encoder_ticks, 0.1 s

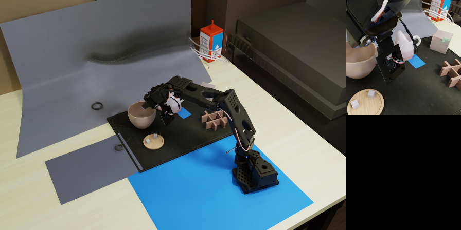R joints -40 33 -32 49 91, 262 229 91, 50 41 -77, 63 -78 -1, 8. Camera -517 393 758, 71 -23 -66, -31 -95 0
1594,2419,1682,2606,3084,8

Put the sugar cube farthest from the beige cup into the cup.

1592,2450,1658,2590,3087,0
